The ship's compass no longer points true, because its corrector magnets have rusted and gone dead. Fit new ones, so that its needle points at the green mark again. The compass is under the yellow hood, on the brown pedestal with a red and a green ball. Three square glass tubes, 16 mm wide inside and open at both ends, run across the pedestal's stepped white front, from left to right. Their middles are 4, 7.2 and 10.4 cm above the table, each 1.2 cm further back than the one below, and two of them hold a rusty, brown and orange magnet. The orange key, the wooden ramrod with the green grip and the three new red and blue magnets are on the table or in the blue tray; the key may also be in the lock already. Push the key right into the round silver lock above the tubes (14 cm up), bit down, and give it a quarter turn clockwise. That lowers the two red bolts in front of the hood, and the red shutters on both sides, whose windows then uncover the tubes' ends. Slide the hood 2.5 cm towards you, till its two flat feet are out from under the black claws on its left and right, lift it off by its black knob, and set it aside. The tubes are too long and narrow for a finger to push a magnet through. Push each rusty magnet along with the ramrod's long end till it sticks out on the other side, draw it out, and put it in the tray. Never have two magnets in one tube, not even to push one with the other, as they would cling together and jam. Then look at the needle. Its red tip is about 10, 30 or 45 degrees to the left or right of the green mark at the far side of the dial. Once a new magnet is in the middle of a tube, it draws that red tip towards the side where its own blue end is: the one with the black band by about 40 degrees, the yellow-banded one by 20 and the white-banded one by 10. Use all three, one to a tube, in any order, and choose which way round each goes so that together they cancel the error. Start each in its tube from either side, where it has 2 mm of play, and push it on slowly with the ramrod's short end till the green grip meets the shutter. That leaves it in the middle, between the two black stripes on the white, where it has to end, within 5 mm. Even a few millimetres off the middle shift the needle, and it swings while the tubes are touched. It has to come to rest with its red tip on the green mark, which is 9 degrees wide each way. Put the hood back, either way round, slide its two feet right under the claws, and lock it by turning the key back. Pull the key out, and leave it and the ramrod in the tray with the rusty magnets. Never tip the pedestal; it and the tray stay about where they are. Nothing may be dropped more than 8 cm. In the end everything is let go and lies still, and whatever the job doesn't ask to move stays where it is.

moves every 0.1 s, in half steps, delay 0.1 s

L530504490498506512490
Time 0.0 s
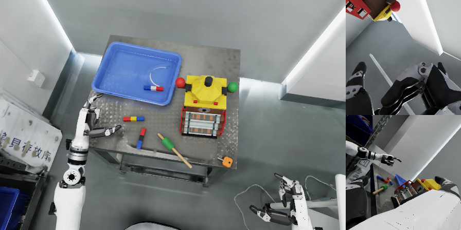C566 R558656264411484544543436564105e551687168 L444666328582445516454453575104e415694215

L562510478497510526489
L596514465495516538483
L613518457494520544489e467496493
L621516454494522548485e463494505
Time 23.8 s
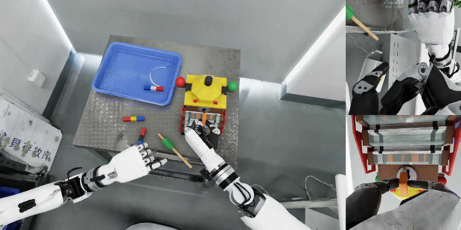C566 R521665319523522595403500523011e590648217 L489659285584553494553415493040e369661243

R500500500
R500500500
hold
hold
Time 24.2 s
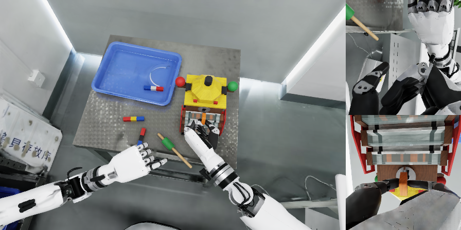C566 R521665319523522595403500524011e590648217 L489659285584553494553415493040e369661243

hold
R501500496
R499500492
R500502488
R499502490
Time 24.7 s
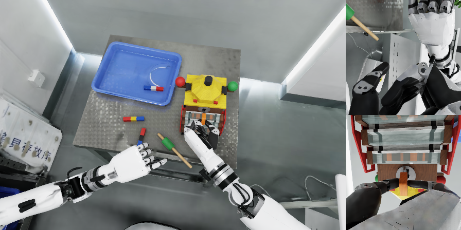C566 R521664318523522595403500524011e590648217 L489659285584553494553415493040e369661243

R499502490500498500494
R500500488
R501500490
R501500496498496500495
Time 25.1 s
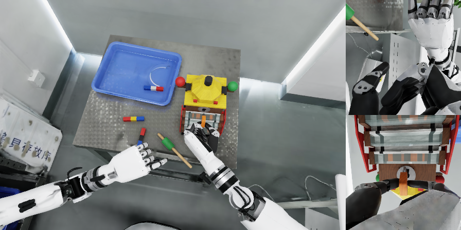C566 R521665316522522595403500523011e591647216 L489659285584553494553415493040e369661243

R500498498
R504496501500496500495
R504496501
R506496501500496500495
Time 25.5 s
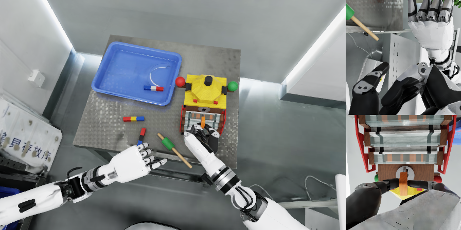C566 R520665316520522595402500520011e591647215 L489659285584553494553415493040e369661243

R504494501
R506494503500496500495
R502494502
R503494505
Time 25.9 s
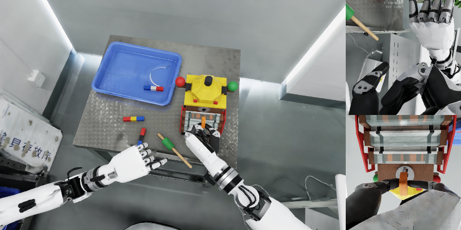C566 R521664315517523596401501517011e592646215 L489659285584553494553415493040e369661243

R503494505
R503496506
R501496506
R499496506
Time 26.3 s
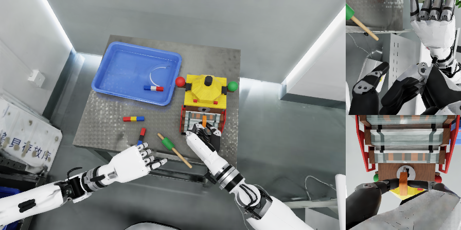C566 R521664316517523596402501517011e592645215 L489659285584553494553415493040e369661243

R499496506
R499498506
R499498508
R499498508
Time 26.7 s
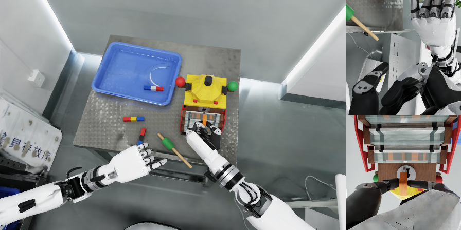C566 R521664317517523596402501517011e591645216 L489659285584553494553415493041e369661243

R499496506
R499496506
R499496506
R499498506
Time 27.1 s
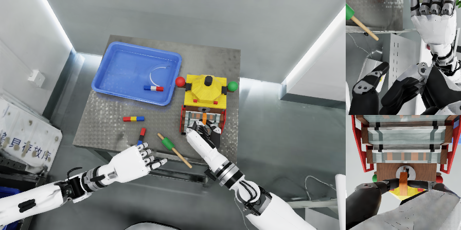C566 R521664318517523596401501517011e591646216 L489659285584553494553415493041e369661243

R499498506
R501498508
R503496508
R503496508
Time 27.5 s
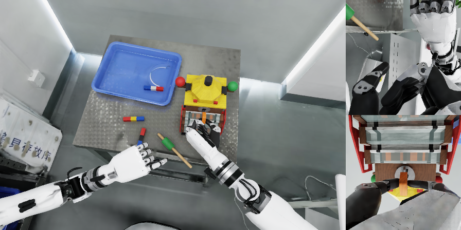C566 R521664319516523596401500517011e591646217 L489659285584553494553415493041e369661243

R503496508
R500500500
R500500500
hold
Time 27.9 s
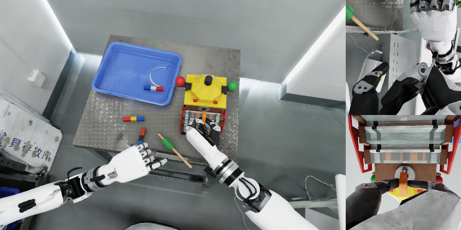C566 R521664320517523596401500517011e591646217 L489659285584553494553415493041e369661243

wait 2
R500500502
R501500504
R501500504
R500500500
hold
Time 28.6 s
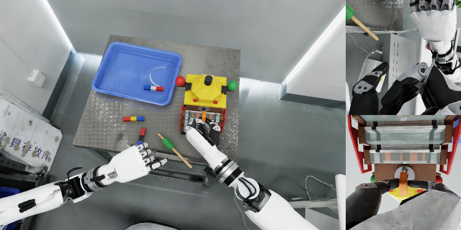C566 R521664320516523596401500517011e590646217 L489659285584553494553415493041e369661243

hold
hold
hold
R499500496
R499500492
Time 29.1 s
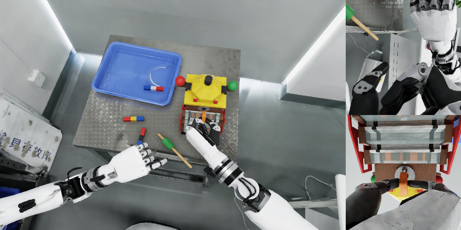C566 R521664320517522596402500517011e591646217 L489659285584553494553415493041e369661243

R500502488
R499502490
R499502490
R500502488
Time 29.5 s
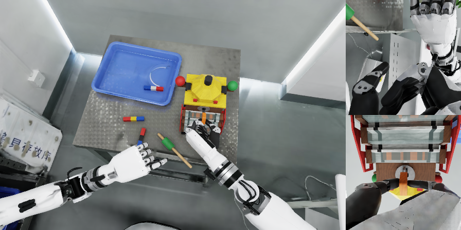C566 R521664318517522596401500517011e591646216 L489659285584553494553415493041e369661243

R500502488
R499502490
R499502494500498500495
R499504496500496500495
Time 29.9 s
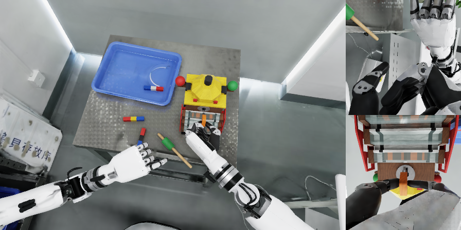C566 R521664317517522596401500517011e592646215 L489659285584553494553415493041e369661243

R500504498500494500495
R504504499
R504504501500496500495
R502504500
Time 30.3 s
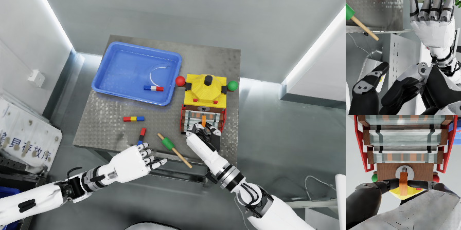C566 R521664316514522597401500514011e592645215 L489659285584553494553415493041e369661243

R502506500500496502495
R500504500
R502504502
R502504502498498500495
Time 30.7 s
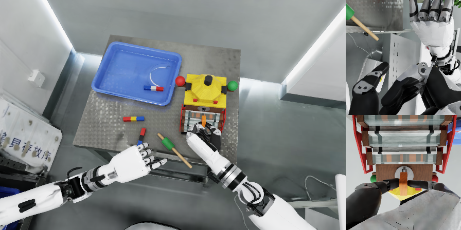C566 R521665317512522597401500512011e592645214 L489659285584553494553415493041e369661243

R501502504
R501500506
R501500506
R499500506
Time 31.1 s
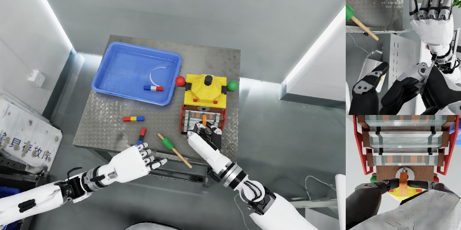C566 R521665317511523597401500511011e592645215 L489659285584553494553415493041e369661243

R499500506
R497500506
R497498506
R497498506
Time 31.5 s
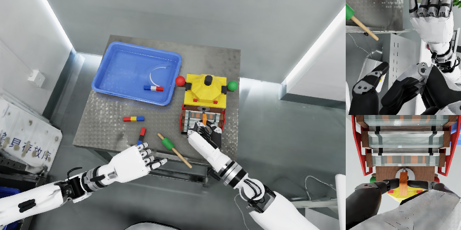C566 R521665318511523597401500511011e592645215 L489659285584553494553415493041e369661243

R499498506
R499498506
R499498506
R499498508
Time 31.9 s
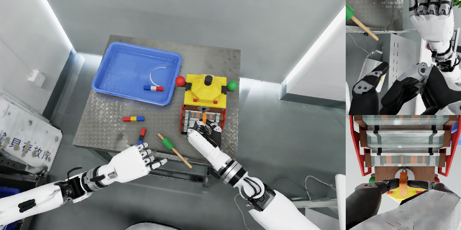C566 R521665319510523597401500511011e591645216 L489659285584553494553415493041e369661243

R500500500
R500500500
hold
hold
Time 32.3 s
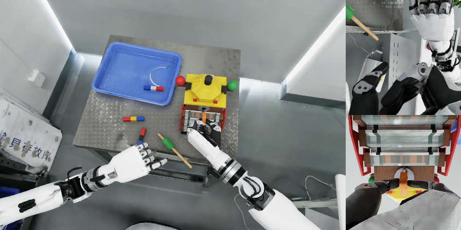C566 R521665320511523597401500511011e591645216 L489659285584553494553415493041e369661243

hold
R500500502
R499500504
R499500506
R500500500
R500500500
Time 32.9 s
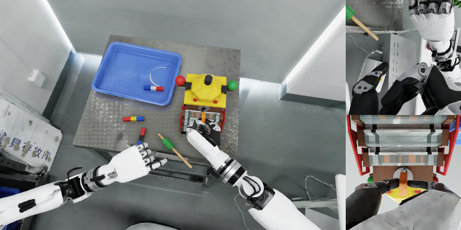C566 R521665320510523597401500511011e591645217 L489659285584553494553415493041e369661243

hold
hold
hold
R501500496
R499500492
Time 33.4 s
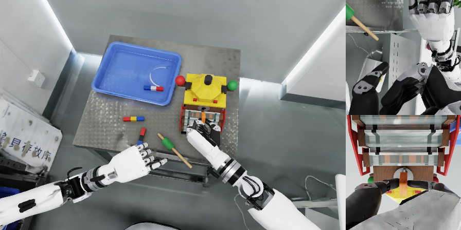C566 R521665320511523597401500511011e591645216 L489659285584553494553415493041e369661243

R500500488
R499502490
R499500490
R500500488500498500495
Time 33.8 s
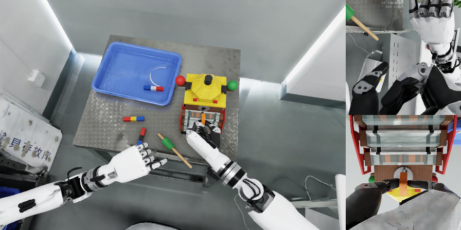C566 R520665318511523597401500511010e592645216 L489659285584553494553415493041e369661243

R501500492
R503498496500496500495
R500496498
R504494501502496500495
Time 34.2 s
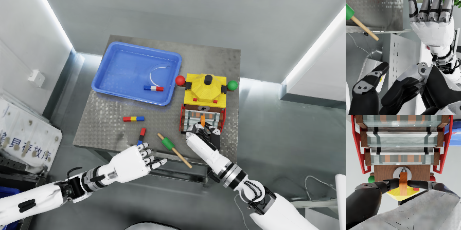C566 R520665317509523597400500509010e592645215 L489659285584553494553415493041e369661243

R502492500
R504492503502496500495
R502492502
R506490503500496500495
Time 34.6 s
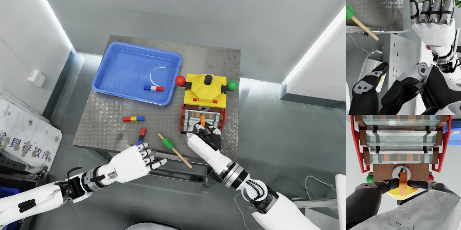C566 R520664316505523597400500506010e593644214 L489659285584553494553415493041e369661243

R504490501
R505492505502498500495
R503494505
R501496506
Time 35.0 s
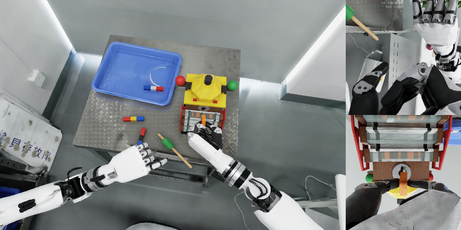C566 R521663317504523597400500504010e593643214 L489659285584553494553415493041e369661243

R501496506
R499496508
R499496508
R499496508
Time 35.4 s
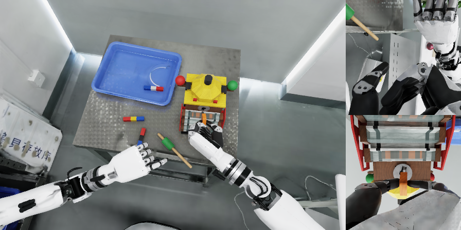C566 R521663318504523597400500504010e593643215 L489659285584553494553415493041e369661243

R501496506
R501496506
R499496508
R499496508
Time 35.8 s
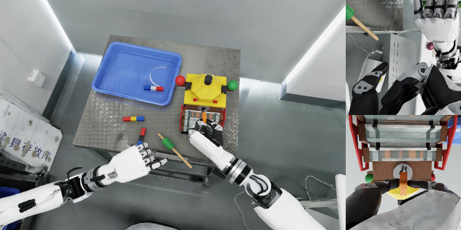C566 R521663319504523597400500504010e592643215 L489659285584553494553415493041e369661243

R499496506
R501498506
R499498508
R499496508
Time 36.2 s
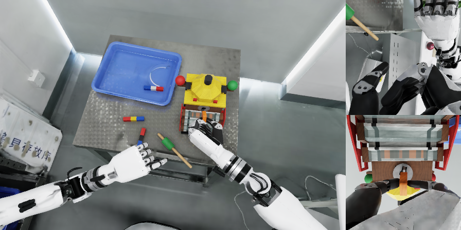C566 R521663320504523597400500504010e592643216 L489659285584553494553415493041e369661243

R499496508
R499496508
R499494508
R500500500
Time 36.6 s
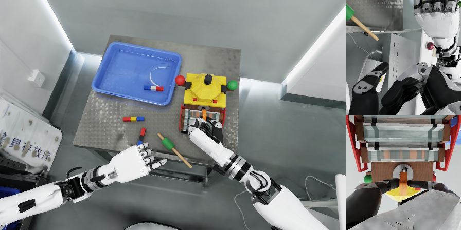C566 R521663321503523597400500504010e592644217 L489659285584553494553415493041e369661243

R500500500
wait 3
R501498496
R499498492
R499498492
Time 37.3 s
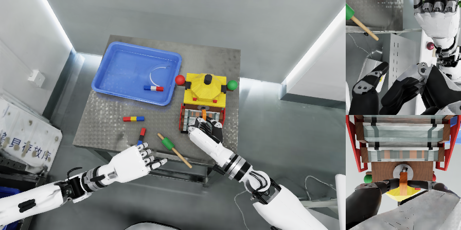C566 R521663321503522597400499504010e592644217 L489659285584553494553415493041e369661243

R499498492
R499498490
R499500492
R501500492
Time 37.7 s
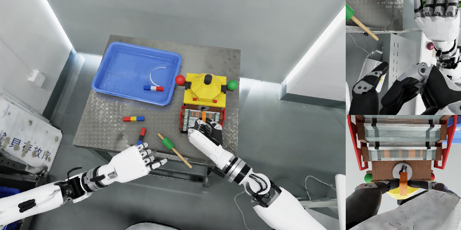C566 R521663319503522597400499504010e592643216 L489659285584553494553415493041e369661243

R499498490498500498495
R499498490
R501498494
R501498496
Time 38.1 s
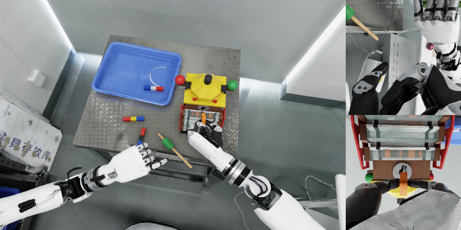C566 R521663317504523597400500504010e593643215 L489659285584553494553415493041e369661243

R500498500
R502500502
R501500506
R501500506
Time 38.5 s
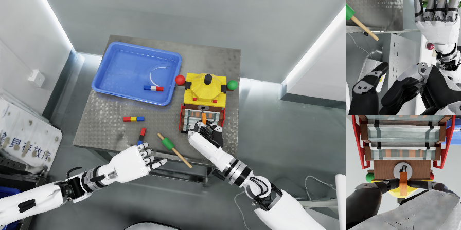C566 R521663318504523597400500504010e593643215 L489659285584553494553415493041e369661243

R499498506
R499498506
R499498506
R499498506
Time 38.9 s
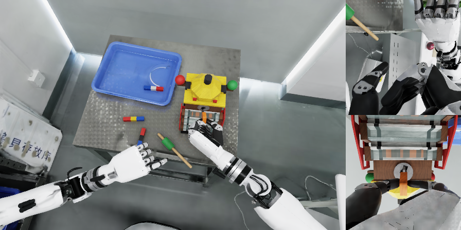C566 R521663319504523597400500504010e593643215 L489659285584553494553415493041e369661243

R499498506
R499498508
R499498508
R499498506
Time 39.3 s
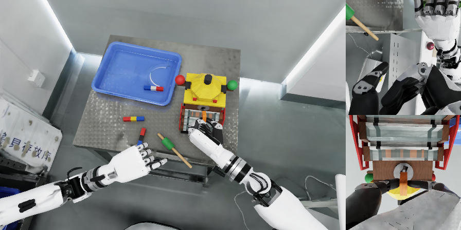C566 R521663320504523597400500504010e592643216 L489659285584553494553415493041e369661243

R499498506
R501498506
R501498508
R499498508
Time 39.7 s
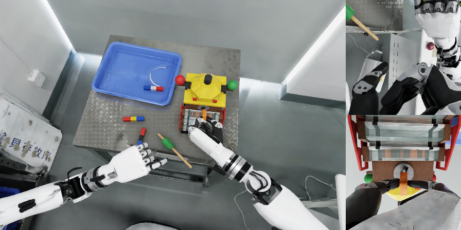C566 R521663321504523597400500504010e592643217 L489659285584553494553415493041e369661243

R501496508
R500500500
R500500500
hold
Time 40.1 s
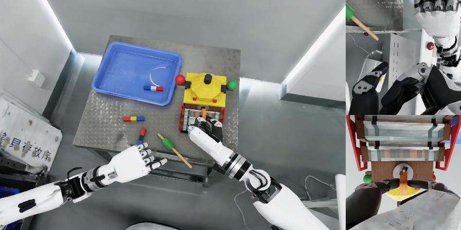C566 R521663321504523597400500504010e592643217 L489659285584553494553415493041e369661243

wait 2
R500500502
R501500504
R501500504
R500500500
hold
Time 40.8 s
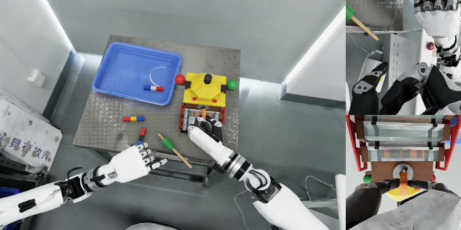C566 R521663322503523597400500503010e591643218 L489659285584553494553415493041e369661243

hold
hold
R501500496
R499500492
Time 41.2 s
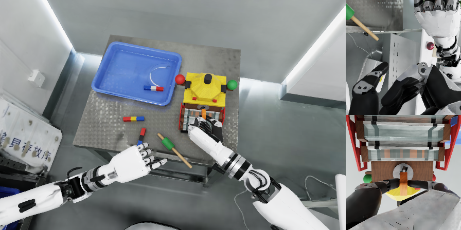C566 R521663321504523597400500504010e592643217 L489659285584553494553415493041e369661243

R500500488
R499502490
R499502490
R497502490
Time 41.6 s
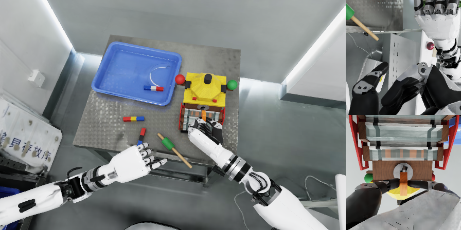C566 R521663320504523597400500504010e592643216 L489659285584553494553415493041e369661243

R498502488
R499502490
R497504492
R495506495500502500495
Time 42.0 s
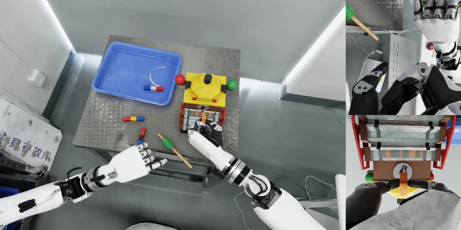C566 R521663318504523597400500504010e592643215 L489659285584553494553415493041e369661243

R494508497
R490508499500502502495
R494504501
R494502501
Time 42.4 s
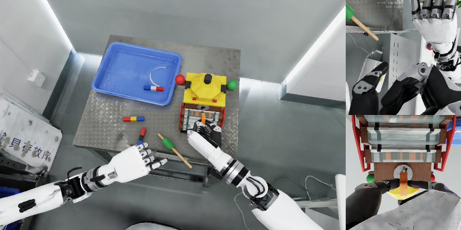C566 R520664318506523597400500506010e592644216 L489659285584553494553415493041e369661243

R495502503
R497502506
R497500506
R499498506
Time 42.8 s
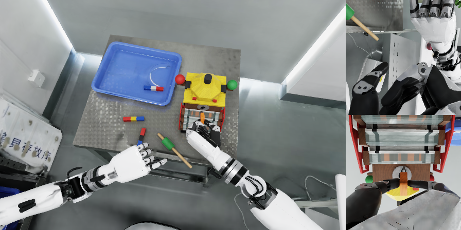C566 R520664319506523597400500506010e592644216 L489659285584553494553415493041e369661243

R499498506
R499498506
R497498506
R497498506
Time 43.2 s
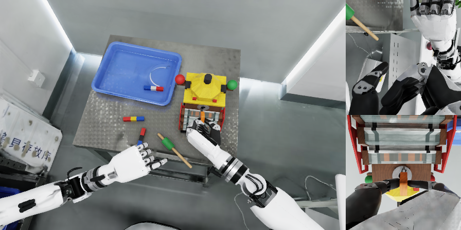C566 R520664320506523597400500506010e591645217 L489659285584553494553415493042e369661243

R499500506
R499500506
R499498506
R497498506
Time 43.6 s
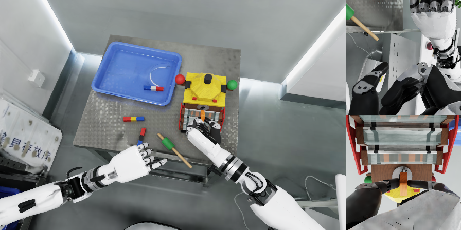C566 R520664321506523597400500506010e591645218 L489659285584553494553415493042e369661243

R499498506
R500500500
R500500500
hold
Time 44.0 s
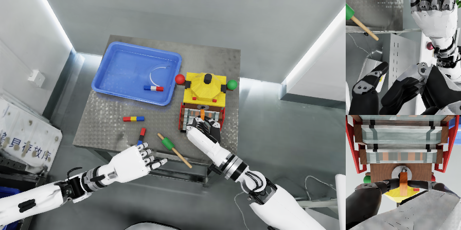C566 R520664321506522597400500506010e591645218 L489659285584553494553415493042e369661243

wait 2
R500502502
hold
R499500504
R500500500
hold
